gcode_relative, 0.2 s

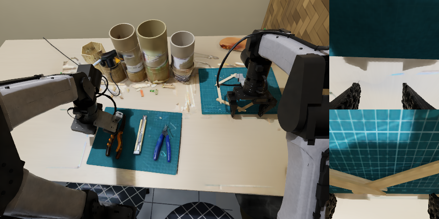R 374 -193 14, -38 -5 -92, 11 -99 0, 91. L 254 338 34, -3 37 -93, -100 -5 1, 43. Camera 44 2 572, 49 14 -86, 15 -99 -8

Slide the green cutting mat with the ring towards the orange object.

T1 G91 G1 X13.7 Y1.3 Z0.1 A0.4 B-1.4 C-0.1 S92.2
T2 G91 G1 X0.0 Y0.0 Z0.0 A0.0 B0.0 C0.0 S43.0
